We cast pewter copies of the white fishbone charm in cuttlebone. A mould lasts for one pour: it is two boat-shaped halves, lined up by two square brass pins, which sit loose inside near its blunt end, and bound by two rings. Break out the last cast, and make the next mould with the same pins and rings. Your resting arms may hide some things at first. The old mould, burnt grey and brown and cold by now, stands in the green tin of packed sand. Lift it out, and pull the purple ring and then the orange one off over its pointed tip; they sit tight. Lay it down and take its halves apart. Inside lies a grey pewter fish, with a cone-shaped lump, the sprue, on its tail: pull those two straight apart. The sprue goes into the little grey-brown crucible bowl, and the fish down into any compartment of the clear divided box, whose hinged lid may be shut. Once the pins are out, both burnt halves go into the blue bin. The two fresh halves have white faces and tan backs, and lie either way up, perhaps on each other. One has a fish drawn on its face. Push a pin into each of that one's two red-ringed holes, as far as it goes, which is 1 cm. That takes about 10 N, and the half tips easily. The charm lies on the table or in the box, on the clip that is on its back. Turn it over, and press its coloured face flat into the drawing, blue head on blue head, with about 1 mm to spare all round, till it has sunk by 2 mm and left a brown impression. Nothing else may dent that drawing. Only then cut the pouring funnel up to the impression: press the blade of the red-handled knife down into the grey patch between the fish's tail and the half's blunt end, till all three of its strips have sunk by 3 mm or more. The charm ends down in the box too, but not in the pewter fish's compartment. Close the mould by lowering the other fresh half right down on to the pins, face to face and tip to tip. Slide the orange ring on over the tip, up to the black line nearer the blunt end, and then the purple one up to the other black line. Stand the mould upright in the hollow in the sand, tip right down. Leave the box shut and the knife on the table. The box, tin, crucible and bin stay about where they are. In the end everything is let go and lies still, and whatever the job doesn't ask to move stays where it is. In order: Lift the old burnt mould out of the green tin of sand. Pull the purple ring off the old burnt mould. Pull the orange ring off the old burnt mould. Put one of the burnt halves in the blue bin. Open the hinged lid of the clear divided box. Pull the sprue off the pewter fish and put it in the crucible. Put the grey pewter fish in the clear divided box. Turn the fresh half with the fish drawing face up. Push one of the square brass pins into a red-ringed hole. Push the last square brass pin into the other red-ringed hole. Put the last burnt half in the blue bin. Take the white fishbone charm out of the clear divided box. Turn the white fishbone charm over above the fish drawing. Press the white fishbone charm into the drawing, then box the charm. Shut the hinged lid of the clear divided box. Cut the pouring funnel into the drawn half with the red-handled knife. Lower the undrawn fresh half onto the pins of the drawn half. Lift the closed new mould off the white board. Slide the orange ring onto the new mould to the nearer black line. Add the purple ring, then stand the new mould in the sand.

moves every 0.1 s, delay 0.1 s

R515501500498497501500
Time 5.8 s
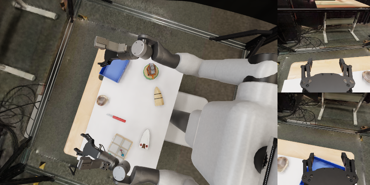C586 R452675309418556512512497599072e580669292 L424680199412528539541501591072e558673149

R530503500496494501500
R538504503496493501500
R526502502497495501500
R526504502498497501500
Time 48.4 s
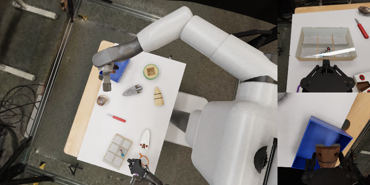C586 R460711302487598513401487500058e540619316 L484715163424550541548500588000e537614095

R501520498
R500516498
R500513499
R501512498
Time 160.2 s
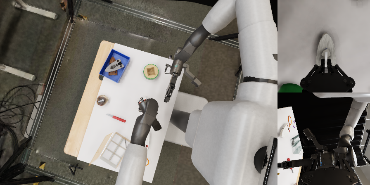C586 R537672250465488407502401512035e595614342 L513724242500600500411500454007e496618175

L499502500e501507496
Le501507496
hold
L497501497
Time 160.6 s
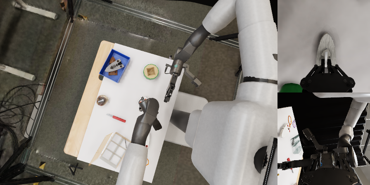C586 R537672250465488407502401512035e595614342 L514724243499600501411500455007e496619175

L497501496
L497500496
L498500497
hold
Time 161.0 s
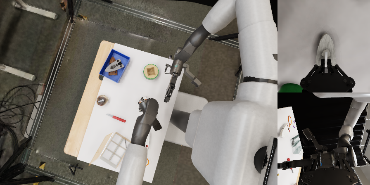C586 R537672250465488407502401512035e595614342 L513724242499600501411500454007e496619174

hold
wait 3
L499498500
L498496500
L498499500
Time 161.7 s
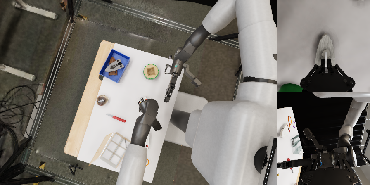C586 R537672250465488407502401512035e595614342 L513724242500600500411500454007e496619174

L499502501
L500503501
Le501506498
Le501505498
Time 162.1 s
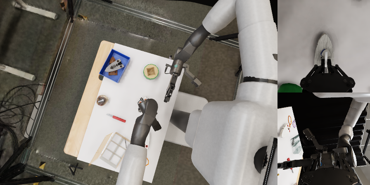C586 R537672250465488407502401512035e595614342 L512724242499600500411499454007e496620174

hold
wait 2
L501498499
L501496499
L500499500
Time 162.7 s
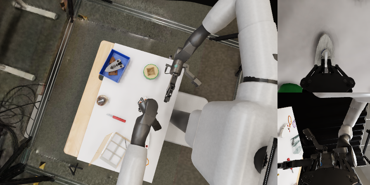C586 R537672250465488407502401512035e595614342 L513724241500600500411500454007e496621173

L498502501
L499502501
Le501505498
Le501505498
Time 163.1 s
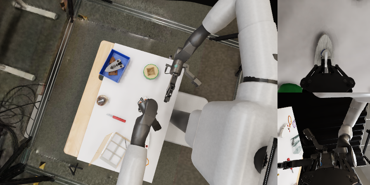C586 R537672250465488407502401512035e595614342 L512724242499600500411499454007e496621173

hold
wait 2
L500501499
L500502499
L500503499
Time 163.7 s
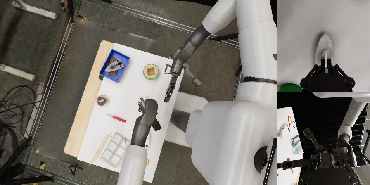C586 R537672250465488407502401512035e595614342 L513724242499600501411500454007e496622173

L501503499
L501504498
L501505498
L501505498e502508496
L501504498e502508496
L501504498
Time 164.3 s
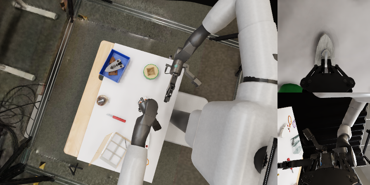C586 R537672250465488407502401512035e595614342 L513724242499600501411500454007e496623172

L501504498
L501504498
L501504498
L501504498
L501504498
L500503498
L499501498
L499501498
L499502497
L498502497
L498502497
L498502497
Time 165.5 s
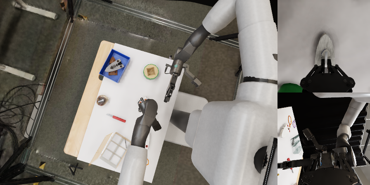C586 R537672250465488407502401512035e595614342 L513724242500600501411500454007e497624172

L499503497
L499503497
L500503497
L500503497e502506497
L500503498e502506497
L500503498
L499503497
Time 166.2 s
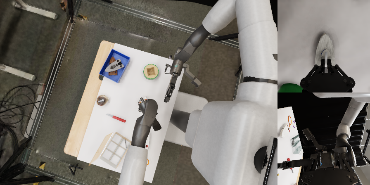C586 R537672250465488407502401512035e595614342 L513724242499600501411500454007e497625171

L499503497
L500503497
L500503497
L499503497
L500501499
L500499500
L501494501
L502490502500501500494
L501494503
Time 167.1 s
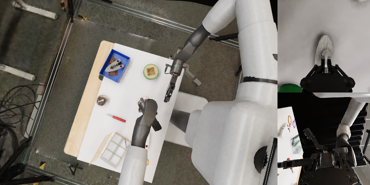C586 R537672250465488407502401512035e595614342 L513723241500600500411500453007e497624171

L500501503
L500504502
L501505501
L502502502
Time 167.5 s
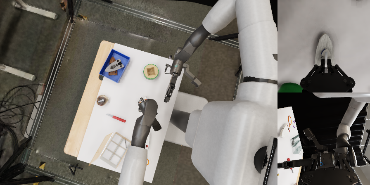C586 R537672250465488407502401512035e595614342 L513724242500600501411500454007e497624171

L502500502
L502499503
L502499503
L502499503
L502499502
L502499502
L501500502
hold
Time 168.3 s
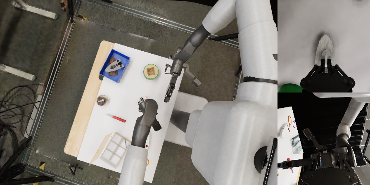C586 R537672250465488407502401512035e595614342 L513724242500600501411500454007e497625171

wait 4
L500501500
L501502500
L501503499
L501504499
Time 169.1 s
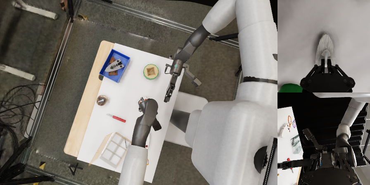C586 R537672250465488407502401512035e595614342 L513724242499600501411500454007e497625172

L501505498
L501504498
L501503497
L501503497
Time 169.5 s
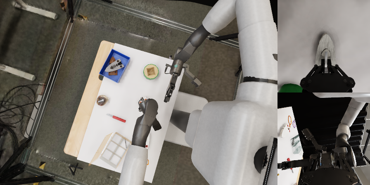C586 R537672250465488407502401512035e595614342 L513725242499600501411500455007e497625172

L501503497
L501503497
L501503497
L501503497
L501503497
L501504497
L502505497
L501505497
L501505497
L501505497
L501505497
L501505497
L501505497
L501505497
L501505497
L501502499
L500499501500500500494
L500488501
L500478500
L490472490502494503494
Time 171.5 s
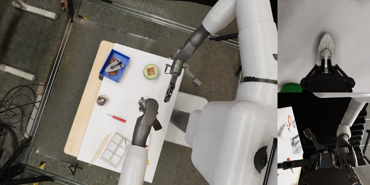C586 R537672250465488407502401512035e595614342 L514721243500600501411500455007e496623169

L480473477503488505494
L474483468503485506494
L474492468503485506494e496481466
L480498474501488504494e497482477
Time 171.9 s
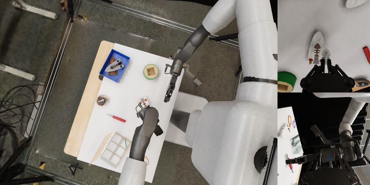C586 R537672250465488407502401512035e595614342 L508713236493600505419497442007e494618161

L478497473501488505494
L476497470503486505494
L479498471502488504494
L480498472502488504494e503488474
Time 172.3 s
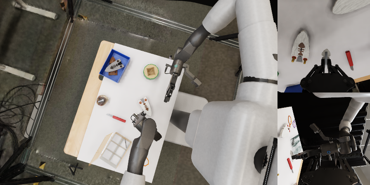C586 R537672250465488407502401512035e595614342 L500712226485599507430494429007e494614151

L477497470503486505494e504486472
L477497471502488504494
L479497472503488504494
L476497470504486505494
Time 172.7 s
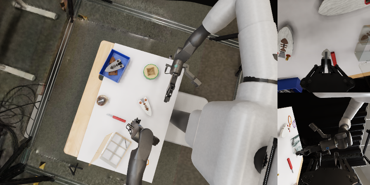C586 R537672250465488407502401512035e595614342 L491711216477597508444494417007e496610140

L479498471504487504494
L479498471504488503494
L477497469504487504494e513493471
L478497470504487504494
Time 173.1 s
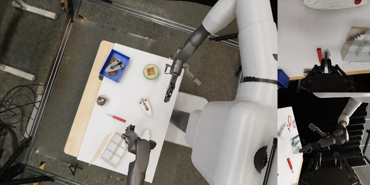C586 R537672250465488407502401512035e595614342 L482710206470595510460497409007e500609129

L479497471504488503494
L476498469505487503494
L477498470505487504494
L477498469505487504494
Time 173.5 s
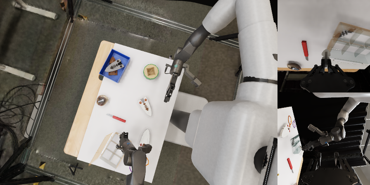C586 R537672250465488407502401512035e595614342 L473709196464592511475502403007e506607120

L478498469505488503494
L478499469504488503494
L485499478503492502494
L489499482502493502494
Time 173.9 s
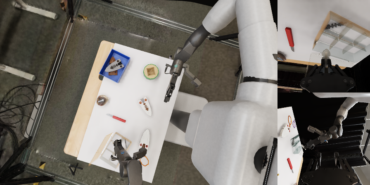C586 R537672250465488407502401512035e595614342 L466708188459590512486507401007e510607113

L488499483502493502494
L488499483503493501494
L490499484502494501494
L492500486501495501494
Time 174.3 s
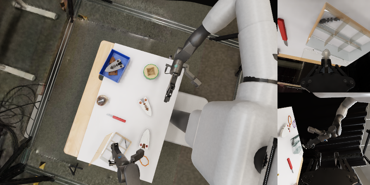C586 R537672250465488407502401512035e595614342 L462708183456589512494511401007e513607110

L493500488501496501494
L493499488502496501494
L494499488502496501494
L494499488501496501494
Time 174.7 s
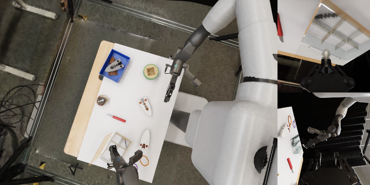C586 R537672250465488407502401512035e595614342 L460708181455588513497513401007e514607109

L494499490500497501494
L496500492
L498500494
L499500494
